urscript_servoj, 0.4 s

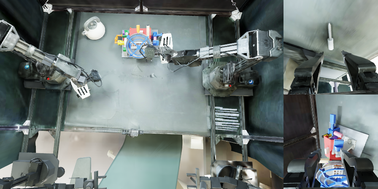R joints -3 -2 36 -61 49 29, 160 -110 139, 68 30 -66, -69 -3 -72, 41. L joints -20 -13 53 -15 59 -46, -112 317 56, -16 21 -96, -83 -56 2, 40. Camera -291 -28 1016, 18 0 -98, 4 -100 0
servoj([-0.0539, -0.0377, 0.6349, -1.0723, 0.8552, 0.5047]) # right
rq_move(92) # right
servoj([-0.3479, -0.2203, 0.9189, -0.2598, 1.0354, -0.8015]) # left
rq_move(97) # left

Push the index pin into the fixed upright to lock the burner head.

rq_move(91) # right
servoj([-0.3492, -0.2037, 0.9176, -0.2505, 1.0335, -0.8029]) # left
rq_move(98) # left
